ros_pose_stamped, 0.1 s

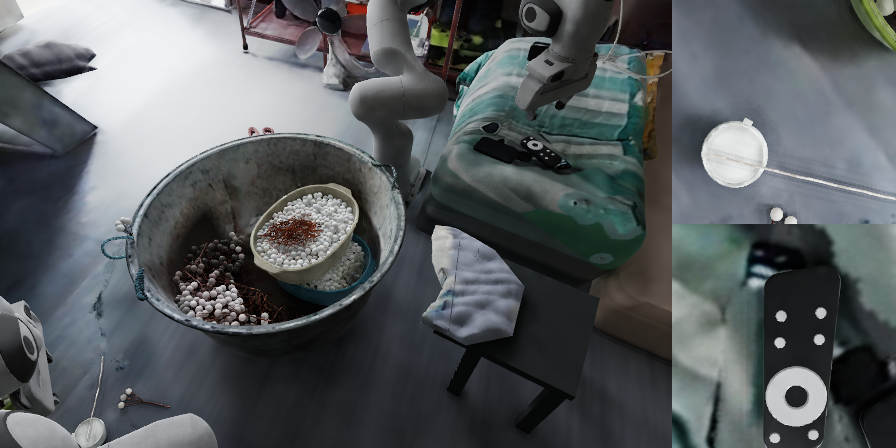R -348 -557 393, 0 0 -100, 57 82 0, 78. L 306 432 218, -5 0 -100, 84 -55 -4, 77. Camera -321 485 1065, 29 -57 -77, -89 -46 0
right_pose: {position: {x: -0.3479, y: -0.5569, z: 0.3927}, orientation: {x: -0.299, y: -0.954, z: 0.000, w: 0.001}}
right_gripper: {position: 0.0777}
left_pose: {position: {x: 0.3060, y: 0.4319, z: 0.2177}, orientation: {x: -0.879, y: -0.476, z: 0.020, w: 0.013}}
left_gripper: {position: 0.0774}

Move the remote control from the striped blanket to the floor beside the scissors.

right_pose: {position: {x: -0.3494, y: -0.5553, z: 0.3903}, orientation: {x: -0.298, y: -0.955, z: -0.001, w: 0.000}}
right_gripper: {position: 0.0773}
left_pose: {position: {x: 0.3059, y: 0.4318, z: 0.2178}, orientation: {x: -0.879, y: -0.476, z: 0.020, w: 0.013}}
left_gripper: {position: 0.0780}
